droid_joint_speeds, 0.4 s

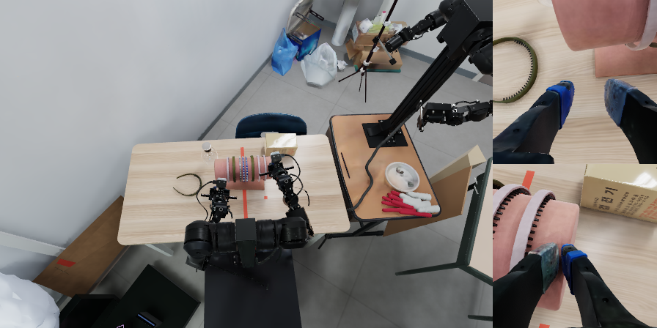R joints 13 22 -12 101 22 -5 -55, 393 -148 208, 78 14 -61, 19 -98 1, 2. L joints 9 -12 22 113 11 18 54, 303 118 154, 77 8 -64, -8 -97 -21, 24. Camera -179 3 1316, 46 -2 -89, -6 -100 -1

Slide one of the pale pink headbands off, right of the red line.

[0.00, 0.00, 0.00, 0.00, 0.00, 0.00, 0.00, 0.98, -0.26, 0.38, 0.10, 0.17, 0.07, 0.12, 0.42, 0.75]
